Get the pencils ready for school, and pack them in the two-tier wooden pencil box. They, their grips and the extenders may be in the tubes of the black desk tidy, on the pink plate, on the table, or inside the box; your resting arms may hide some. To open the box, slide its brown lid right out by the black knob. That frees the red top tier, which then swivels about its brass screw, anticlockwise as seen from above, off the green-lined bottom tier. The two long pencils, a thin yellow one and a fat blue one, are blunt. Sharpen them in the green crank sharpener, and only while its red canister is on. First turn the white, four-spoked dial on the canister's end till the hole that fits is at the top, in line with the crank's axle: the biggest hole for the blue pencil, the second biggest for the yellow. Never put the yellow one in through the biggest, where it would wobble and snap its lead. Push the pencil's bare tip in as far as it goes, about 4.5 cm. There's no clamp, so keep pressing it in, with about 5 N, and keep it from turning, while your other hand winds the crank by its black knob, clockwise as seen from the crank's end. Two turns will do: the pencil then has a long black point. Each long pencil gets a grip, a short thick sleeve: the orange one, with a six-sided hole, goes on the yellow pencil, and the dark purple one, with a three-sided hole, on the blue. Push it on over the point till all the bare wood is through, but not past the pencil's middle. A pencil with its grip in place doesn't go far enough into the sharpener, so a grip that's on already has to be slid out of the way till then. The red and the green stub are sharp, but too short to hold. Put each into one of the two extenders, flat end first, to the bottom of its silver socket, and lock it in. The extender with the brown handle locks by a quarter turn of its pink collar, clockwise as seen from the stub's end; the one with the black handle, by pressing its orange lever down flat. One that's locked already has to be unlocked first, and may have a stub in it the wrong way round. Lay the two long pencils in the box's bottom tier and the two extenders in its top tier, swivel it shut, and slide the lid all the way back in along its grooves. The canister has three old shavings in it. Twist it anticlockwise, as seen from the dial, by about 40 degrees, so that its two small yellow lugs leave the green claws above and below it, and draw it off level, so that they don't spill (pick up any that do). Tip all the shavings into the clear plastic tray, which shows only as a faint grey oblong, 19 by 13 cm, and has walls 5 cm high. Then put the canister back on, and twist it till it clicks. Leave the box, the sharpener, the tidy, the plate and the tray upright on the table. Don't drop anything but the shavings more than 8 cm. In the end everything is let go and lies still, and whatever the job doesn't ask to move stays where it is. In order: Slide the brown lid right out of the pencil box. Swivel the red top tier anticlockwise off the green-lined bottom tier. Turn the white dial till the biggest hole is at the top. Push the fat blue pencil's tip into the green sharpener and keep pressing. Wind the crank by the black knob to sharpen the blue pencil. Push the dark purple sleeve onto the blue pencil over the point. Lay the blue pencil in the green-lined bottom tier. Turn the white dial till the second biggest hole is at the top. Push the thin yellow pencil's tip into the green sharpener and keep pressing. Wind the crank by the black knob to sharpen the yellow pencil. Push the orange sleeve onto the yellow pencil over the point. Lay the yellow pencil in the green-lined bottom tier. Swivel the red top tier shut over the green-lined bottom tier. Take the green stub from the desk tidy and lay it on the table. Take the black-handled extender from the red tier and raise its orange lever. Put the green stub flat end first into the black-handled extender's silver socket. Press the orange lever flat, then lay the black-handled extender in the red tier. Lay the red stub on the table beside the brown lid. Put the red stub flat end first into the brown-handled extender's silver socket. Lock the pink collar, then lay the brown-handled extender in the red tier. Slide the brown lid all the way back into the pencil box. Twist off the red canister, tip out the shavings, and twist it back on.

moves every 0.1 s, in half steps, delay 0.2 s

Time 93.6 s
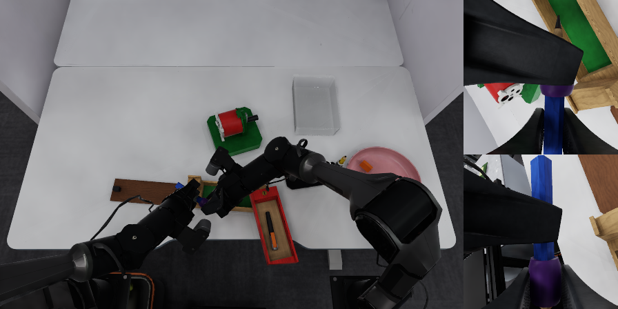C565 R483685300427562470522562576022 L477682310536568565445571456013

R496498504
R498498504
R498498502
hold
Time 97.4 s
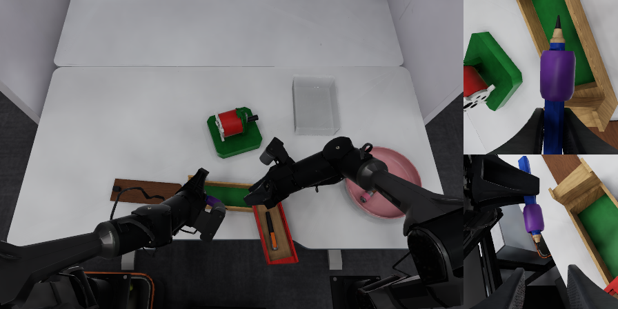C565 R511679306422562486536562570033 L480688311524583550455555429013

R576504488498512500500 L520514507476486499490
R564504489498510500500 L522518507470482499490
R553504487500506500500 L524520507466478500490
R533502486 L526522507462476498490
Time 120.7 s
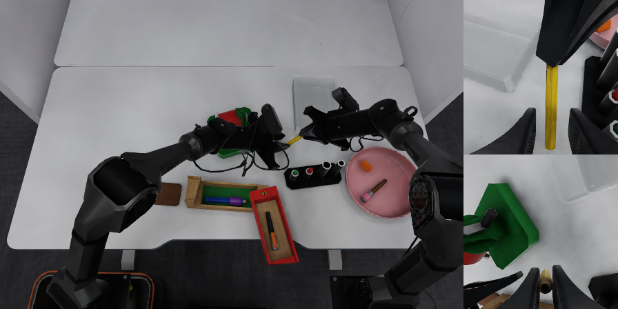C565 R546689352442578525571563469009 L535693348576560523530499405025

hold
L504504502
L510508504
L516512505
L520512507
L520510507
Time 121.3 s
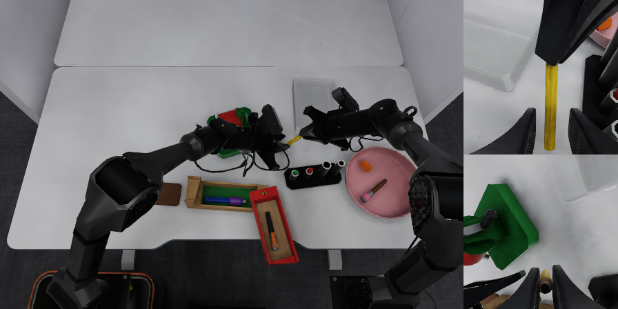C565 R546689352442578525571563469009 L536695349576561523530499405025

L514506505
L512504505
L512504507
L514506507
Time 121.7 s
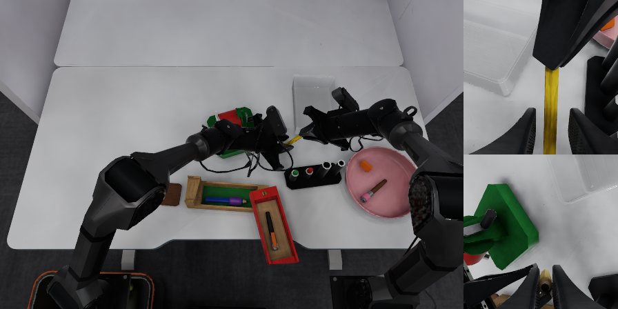C565 R546689352442578525571563469009 L538697349576561523530499405025

L512504505
L510504504
L510502504
L506500502
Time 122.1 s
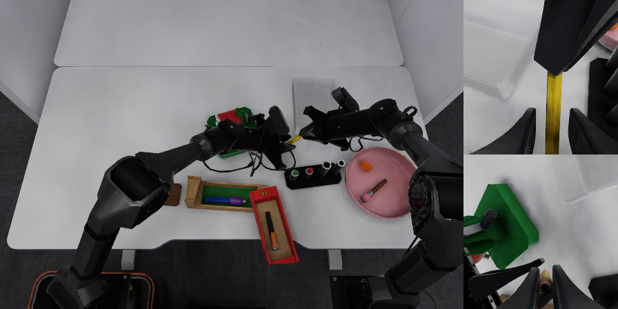C565 R546689352442578525571563469009 L540698350576561523530498405025

L504498502
L502496502500500500475
L502496502500500500475
L502496502500500500488
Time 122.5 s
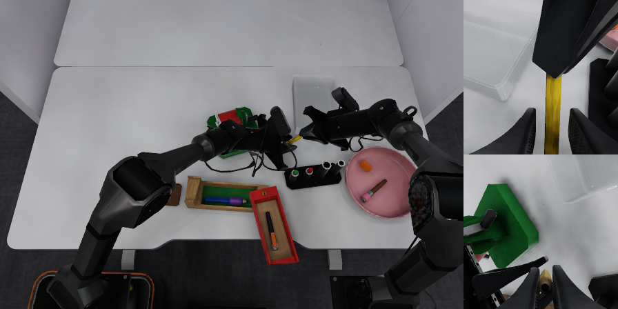C565 R546689352442578525571563469009 L541699350576561523530498405012

L502496500500500500491
L502496500500500500491
L502496500500500500491
hold
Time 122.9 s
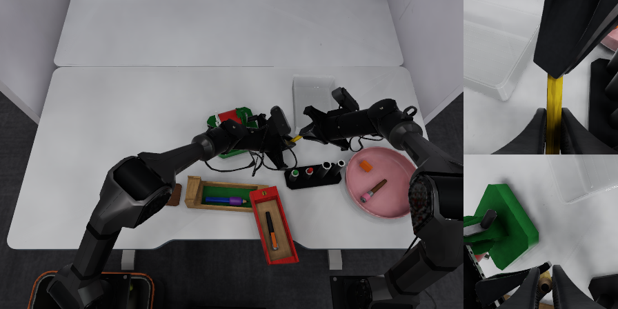C565 R546689352442578525571563469009 L541699350576561523530499405010

hold
hold
hold
R500500498500500500505
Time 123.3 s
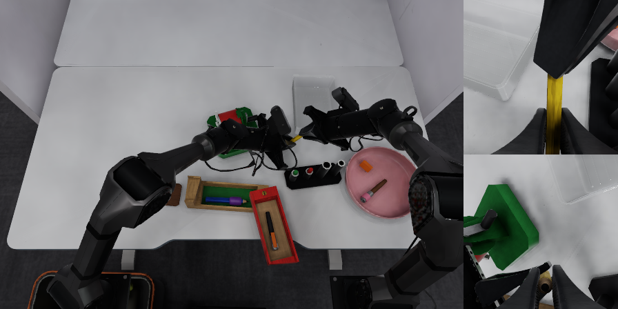C565 R546689352442578526571563468009 L541699350576561523530499405010

hold
hold
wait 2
R500500498500500500514
hold
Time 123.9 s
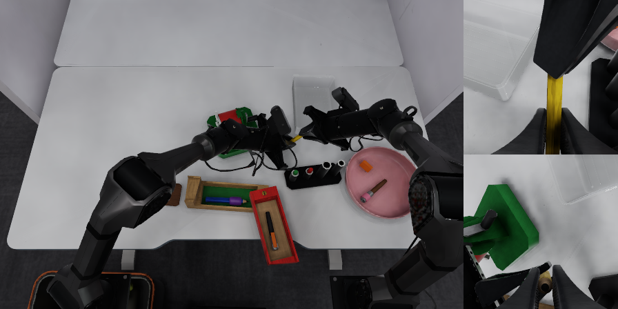C565 R546689352442578526571563468009 L541699350576561523530499405010

R500500498500500500496
R500500498500500500490 L496502502
L494502504
L494502502
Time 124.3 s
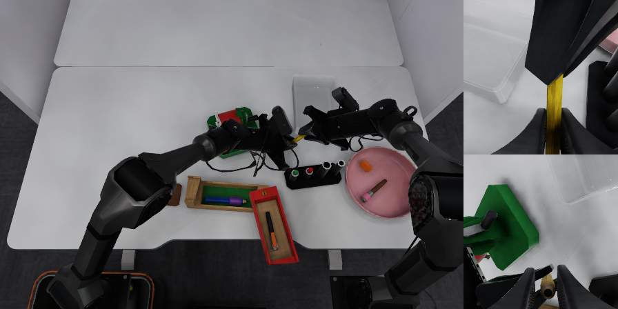C565 R546689352443578526571563468012 L542698350576561523530498405010

L496502502
L496504502
R500498500500500500508 L496502502
R500498500500500500508 L496502502
L496502500
hold
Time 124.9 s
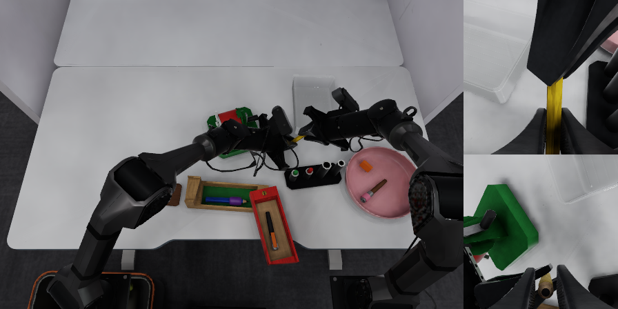C565 R546689352442578526571563468020 L542698350576561523530498405010

hold
hold
hold
hold
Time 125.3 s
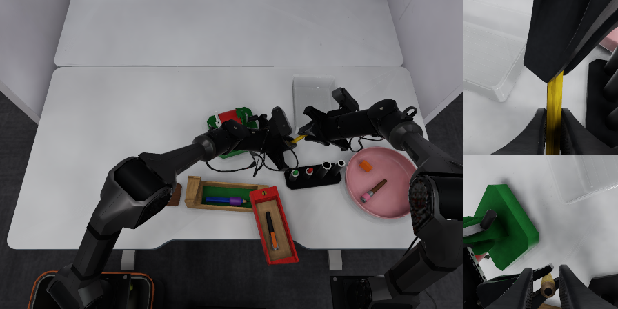C565 R546689352442578526571563468020 L541699350576561523530498405010

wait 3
R506494498 L500498502
R512488495 L498496502
R522474493 L484478505500498504491
R529464489498502500500 L472460507500498508491
R518472497496506502505 L458442508499498512491
R502482506494510506505 L448434506499498516491
R499494516494514506500 L439432513497496516491
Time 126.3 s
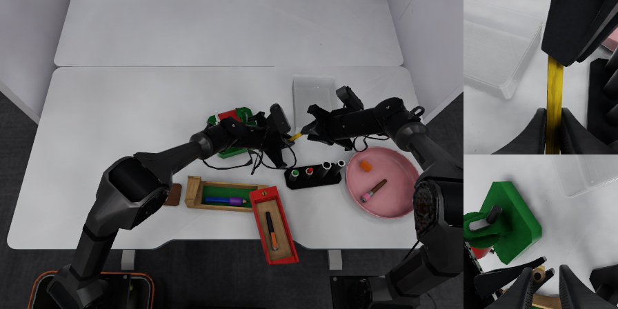C565 R546684350440576525569565467023 L539694350574564522529500404009

R489510529492522506500 L429430519499494518491
R486524539492528506500 L421424524501494518491
R488538549490532506500 L419418526503492518491
R508544548492530500500 L441426525505494512491
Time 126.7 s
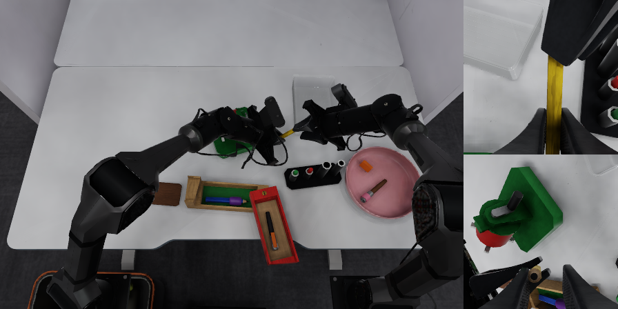C565 R538679349434572522562569463025 L529689349565573519529499404009

R515554553490532498507 L441424525507494512491
R517562559490536496507 L431418525507496514491
R505564560486538501500 L417416528507496518491
R508556542490528498500 L437428529508492510491
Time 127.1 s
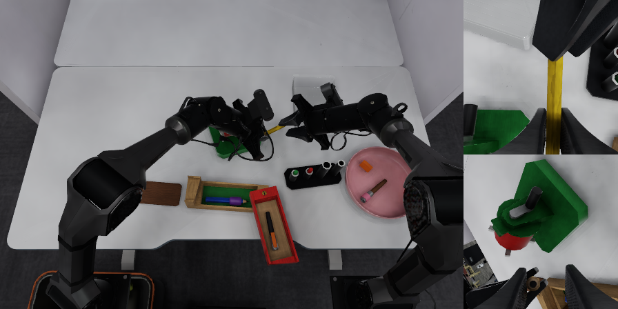C565 R532681354432568526553571453033 L518684349556581516528500404010

R485540531490522504500 L433456529507492514491
R463524530490520510500 L429490515501496522491
R452524534489522515500 L418504508497498528491
R465518528490516510500 L438500509499498520491
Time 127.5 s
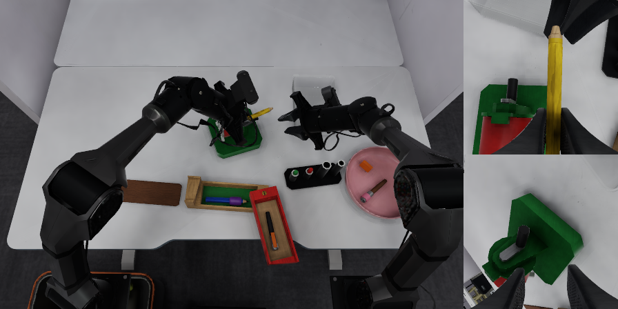C565 R531689360436570532544567441033 L507675354549585521531505405009

R469518527492516510505 L439506513501496518491
R467518530492518510505 L433516513501496520491
R460520534491522512500 L420526512499496526491
R471516525492516508500 L438524507499498520491
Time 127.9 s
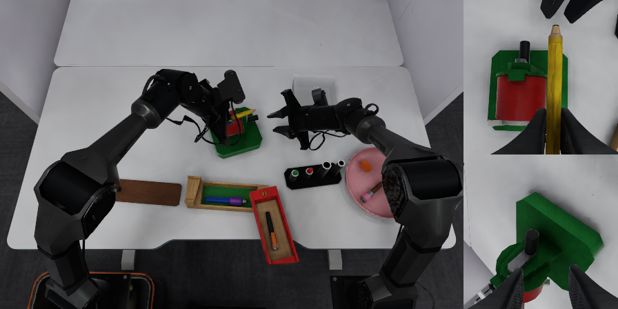C565 R525692364435568534534566434037 L496676355539590521531508405010

R481514521494512506500 L440532509499498520491
R487510519496510504500 L438542509499498520491
R485510519496510504500 L432552509499498522491
R489510515496508504500 L448540508499498518491
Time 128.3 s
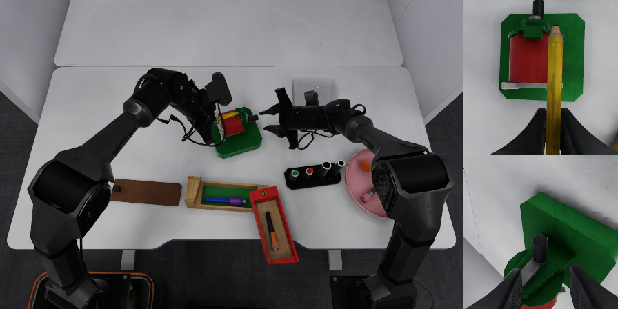C565 R521694366434566536527565429037 L485681356528594519531510406010

R495508512 L457542512501500514491
R498508510 L465544512503500512491
R500506508 L466550510501500512491
R500506508 L470548509501500512491
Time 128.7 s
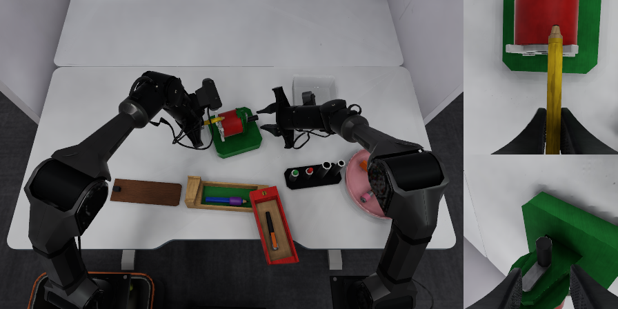C565 R519694367434566537524564427037 L477686356520596519531512406010

R500506508 L475540511500500510491
R500504506 L480532509500500508491
L484528509502500506491
L486526507502500506491
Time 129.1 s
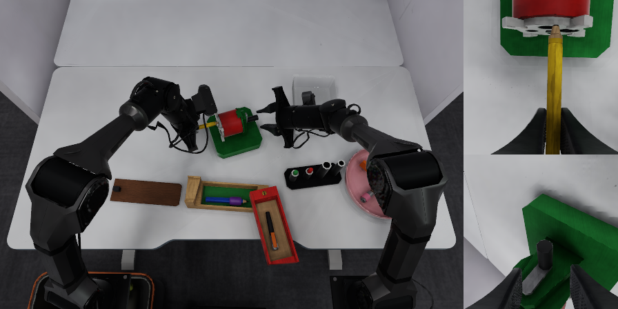C565 R519695368434566537523564427037 L473692357516597518531512406010

L486528509500502506491
L488528509500502506491
L486528507500500506491
L490522506
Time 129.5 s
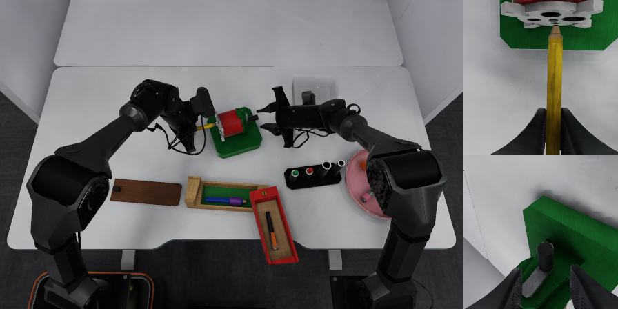C565 R519695368435566537523564427037 L471694357514597518531513406010

L492518506
L496514506
L496512506
L496512504
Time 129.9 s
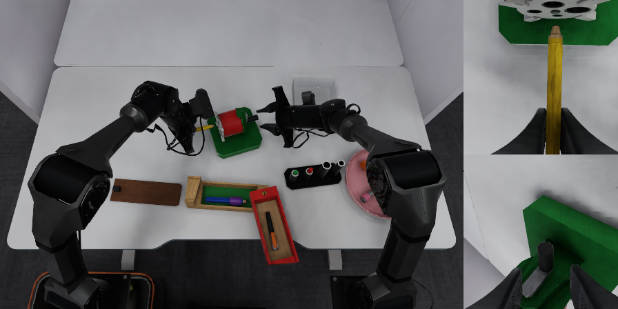C565 R519695368435566537523564427037 L470695357513597518530513406010

L496512504
L498510504
L498508502
hold
hold
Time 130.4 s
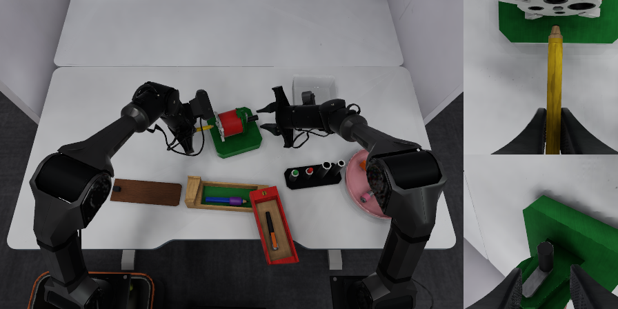C565 R519695368435566537523564427037 L470697358512598518530514406010

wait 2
R496504502 L504498500
R492510506 L508498502
R482518511 L512498503500500498491
R479522513 L516494505
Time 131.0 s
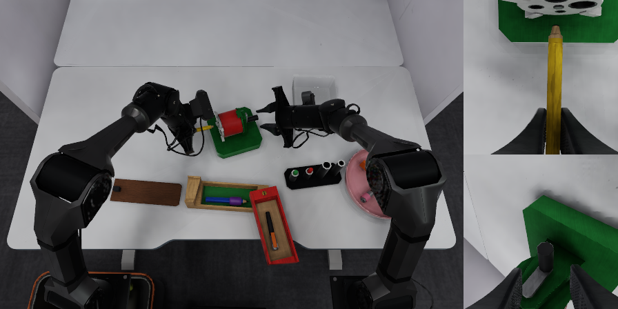C565 R519696369435566537523564427037 L470697358512598518530514406010

R481520513 L518492505
R484516511 L522492503
R486514511 L522494501500502498491
R488512509 L522494499
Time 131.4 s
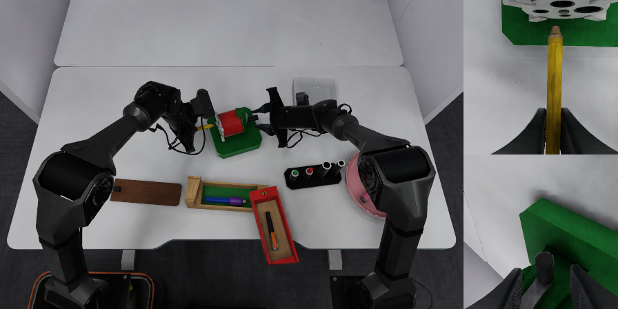C565 R515699371435566537522564426037 L471697359513597519531515406010

R490510506 L520494497
R492508506 L522494499
R492506506 L524494501
R496502504 L520494499
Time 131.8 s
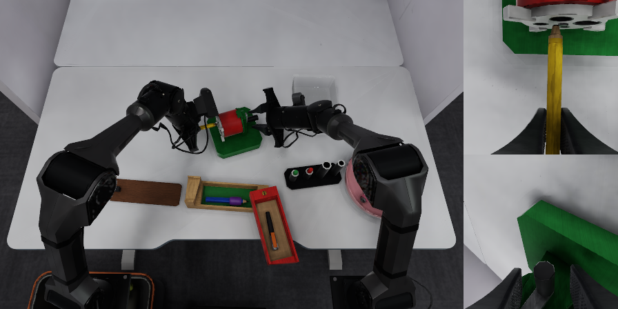C565 R513701372435566537522564426037 L473697359513597519530515406010

L522494499
L522494499
L522492499
L522492499
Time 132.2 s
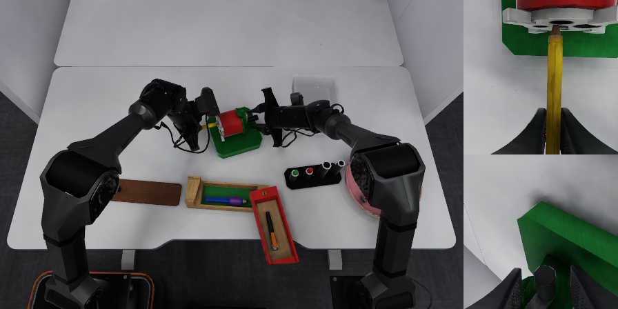C565 R513702372435566537522564426037 L473697360512598518530514406010

L522492499
L522492499
L520492499
L520494499
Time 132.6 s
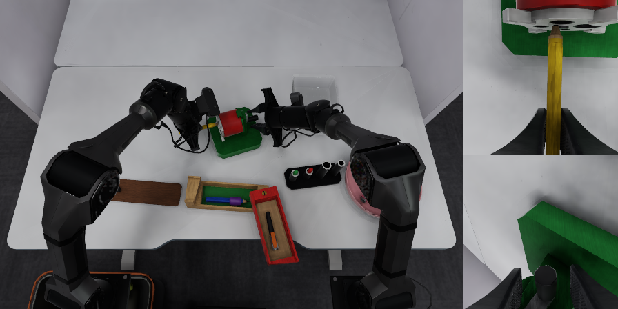C565 R513702372435566537523564427037 L473697360511598518530514406010

L518494499
L518494499
L516496499
L516496499
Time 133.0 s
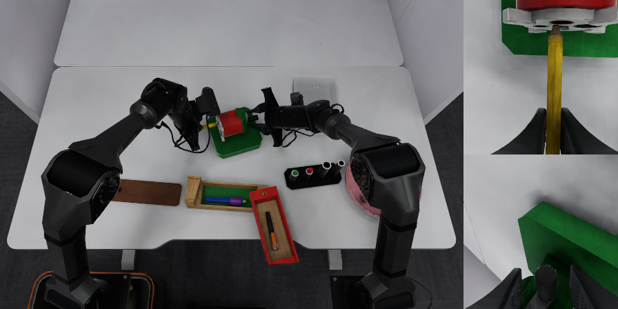C565 R513702372435566537523564427037 L473697360511598518531514406010

L516496501
L514496501
L514496499
L514496499
L514496501
L514496501
L514496499
L514496501
L514496501
L512496499
L508496500
L504496498504502494491
L500496498504502492491
L498496496505504486491
L498494494507504482491
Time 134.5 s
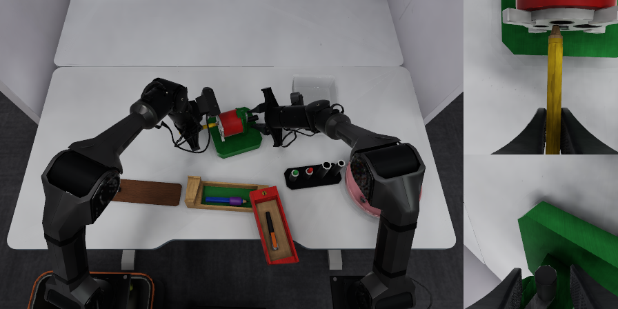C565 R513702372435566537523564427037 L473697360512598518531514406010

L500490492507504484491
L498488496505504486491
L498486498504502490491
L496486500504502494491
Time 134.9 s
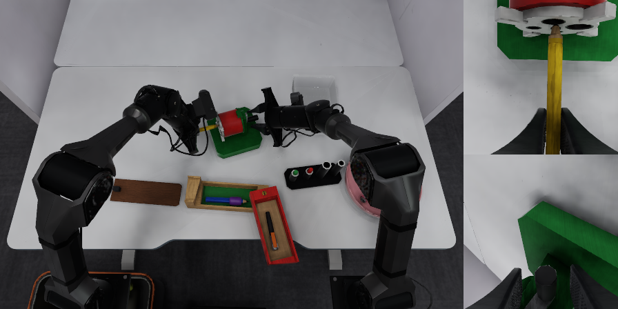C565 R513702372435566537523564427037 L474698358520596520530513406010

L496486500
L496484502
L496484502
L496488502
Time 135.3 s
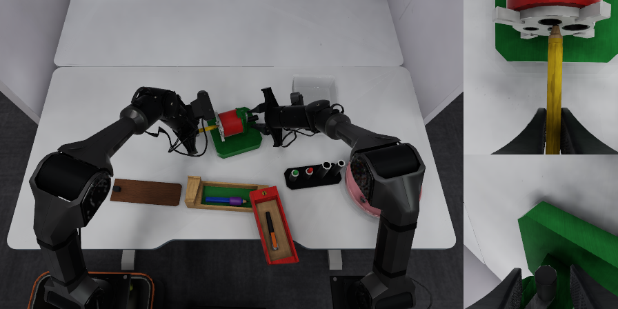C565 R513702372435566537523564427037 L474698358522596520529513405010

L496490502
L496492504
L496496504
L496498504
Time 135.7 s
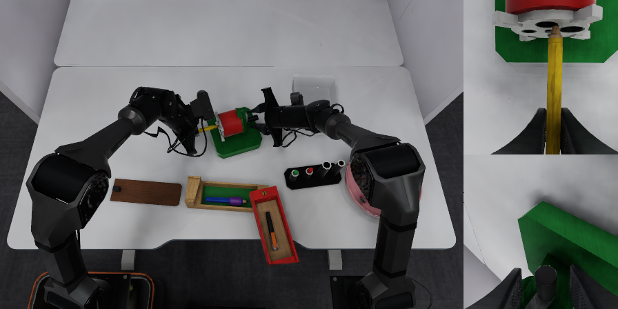C565 R513702372435566537523564427037 L474697358523595520529513405010

L496498504
L496500504
L496500504
L496500504
L496500502
L496500502
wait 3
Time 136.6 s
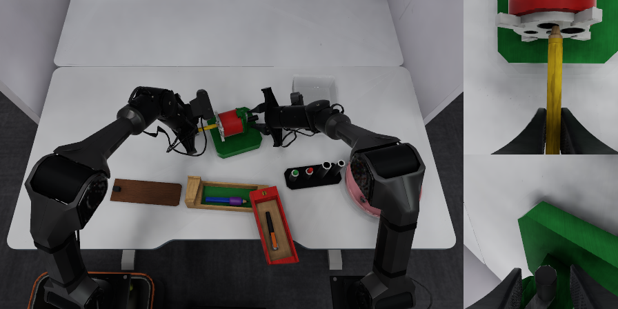C565 R513702372435566537523564427037 L474696358523595521529514405010

L500502502
L502500502
L510500504502498498491
L514500505
L516500505
L520500507
L526498509
L528500507
L530502503
L522502499
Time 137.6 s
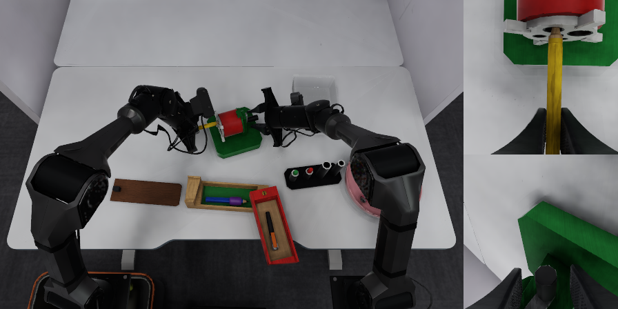C565 R513702372435566537523564427037 L475696360524595523531515406010

L520502499
L518502497
L510500496
L510500496
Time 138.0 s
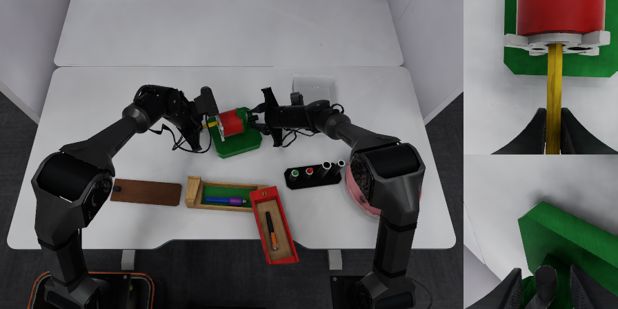C565 R513702372435566537523564427037 L477696360524594523531515406010

L508500496
L508500496
L506500496
L506500496
L504500496
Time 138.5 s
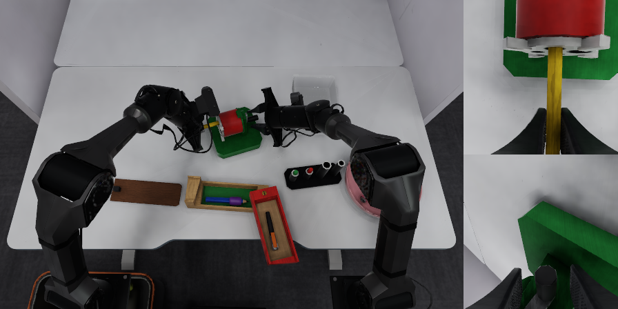C565 R513702372435566537523564427037 L477696360524594523531515406010

L504500496
hold
hold
hold
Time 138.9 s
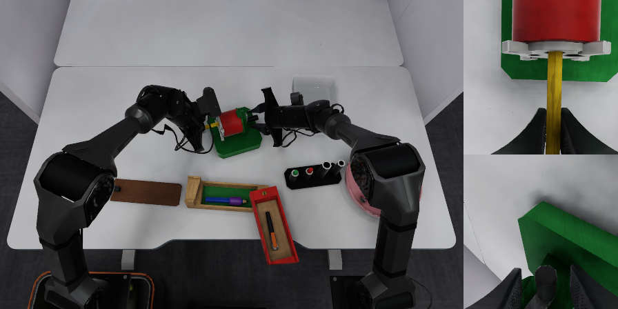C565 R513702372435566537523564427037 L478696360524594522530515406010

hold
L500500502
L502500504
R500500500502500500493 L510502508
R500500500502500500493 L516502509
R500500500502500500491 L525502513502500500491
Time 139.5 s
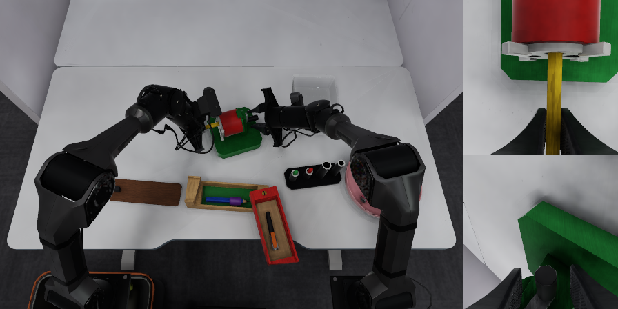C565 R513702372435566537523564427034 L479696360524595522530514406010

R500502498500500498494 L529500513
R500502498500500498492 L527500513
R500502498498500500494 L525498511
R500502496 L518498507
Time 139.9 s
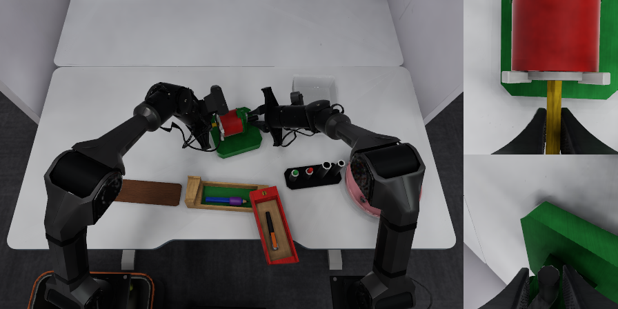C565 R513702373435565538523565428022 L483697362524594522530515406010

R498502496 L522496509504500496491
R500502496 L524494507506500496491
L526494509506500494491
L530490509508500494491
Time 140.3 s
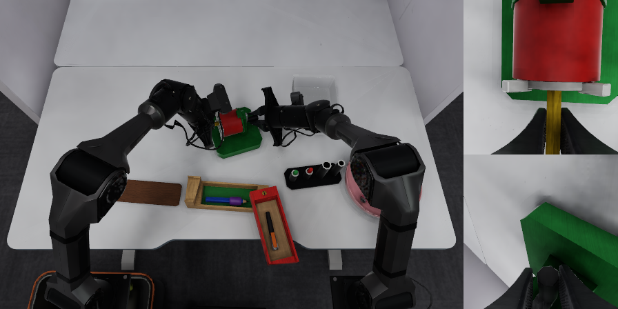C565 R513702373435566538523565427020 L484697362523595521530514406010

L537486510508502492491
L537486510510502492491
L539486512510502490491
L541484512510502490491
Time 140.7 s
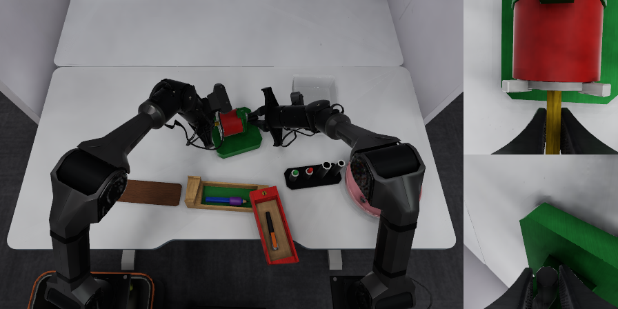C565 R513702373435566538523565427020 L484696362523595521530514406010

R500500500500500500480 L541484512510502490491
R500500500500500500480 L541484512510500490491
R500500500500500500486 L541484512512502489491
R500500500500500500486 L541484512512502489491
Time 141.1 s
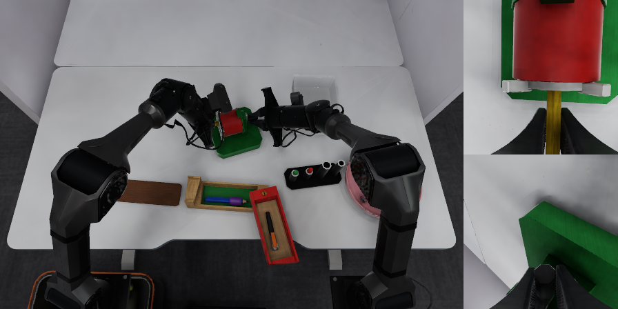C565 R513702372435566537523564427015 L484696362523595521530513406010

R500500500500500500486 L541484512512502489491
L541484512512502489491
L541484512512502489491
L541484512512502489491
L541484512512502489491
L541484512512502489491
L541484512512502489491
L541484512512502489491
L541484512512502489491
L541484512512502489491
L541484512512502489491
L541484512512502489491
L541484512512502489491
L541484512512502489491
L500500500500500500491
hold
L504498500
L506498500
R502502492 L504498502
R503502484 L504498502
R511496471 L506498500
R514492463 L504498500
R514478465 L504498502
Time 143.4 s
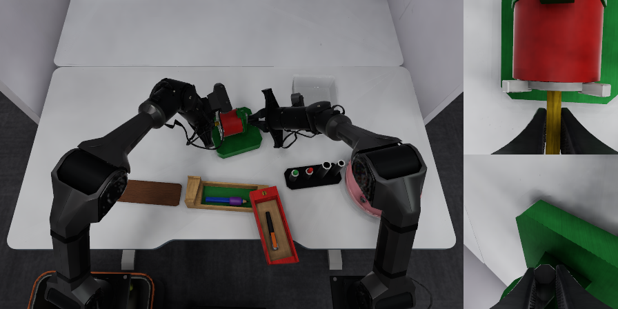C565 R514702370435566537523564427015 L484696362523595521530513406010

R513468469 L504500502
R507460478 L504500500
R503454486 L504498500
R498450500
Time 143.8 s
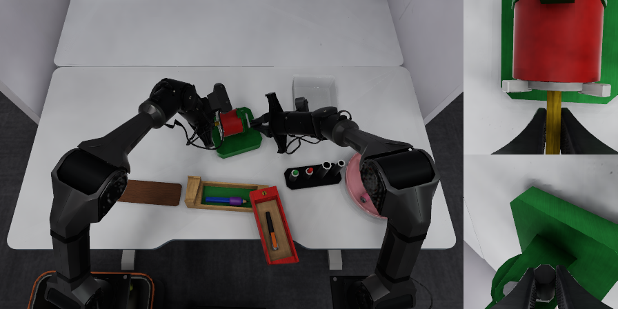C565 R515697365435566538523565427015 L484696362523595521531513406010

R492450510
R489456525
R488456537
R484462551
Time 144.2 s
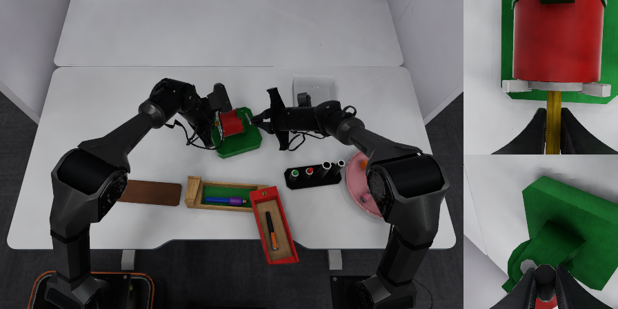C565 R515691365435567536524563426015 L484696362523595521531513406010

R483474559504502500490
R483498555
R484510551
R486524545
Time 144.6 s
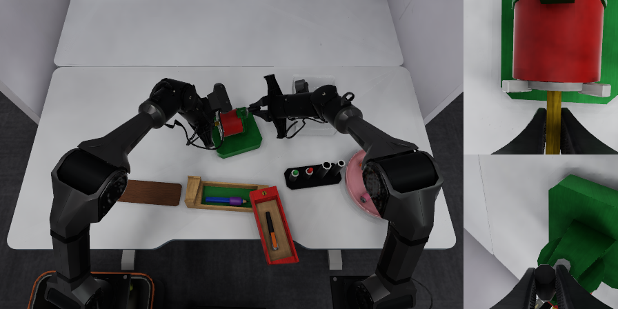C565 R513687373435566536524564427015 L484696362523595521531513406010

R488534541
R491542528
R495548518
R500550504
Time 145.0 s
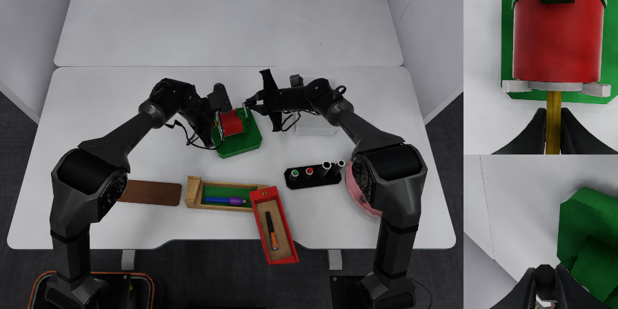C565 R511692378435567536524563426015 L484696362523595521531513406010

R504554494
R509546480
R513544471
R516534461
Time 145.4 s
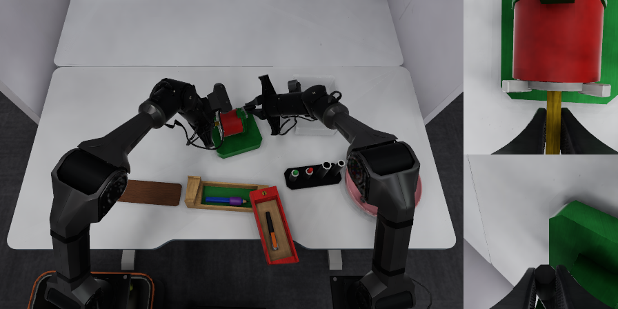C565 R511698378434566537524564427015 L484696362523595521531513406010

R518518459
R518502457
R516490457
R514478463
